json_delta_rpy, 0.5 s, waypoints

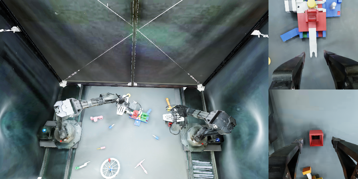R 100 -301 29, -26 1 -96, 3 100 1, 53. L 185 40 78, -8 -32 -94, -96 28 -2, 36. Camera -202 5 1269, 43 -2 -90, 2 -100 3

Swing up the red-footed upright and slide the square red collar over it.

{"right": {"position": {"x": -2.7, "y": 0.3, "z": -12.6}, "rotation": {"roll": -0.1, "pitch": 0.1, "yaw": 0.1}, "grip": 0.90}, "left": {"position": {"x": -0.1, "y": 0.1, "z": -0.1}, "rotation": {"roll": 0.1, "pitch": 0.0, "yaw": 0.0}, "grip": 0.62}}
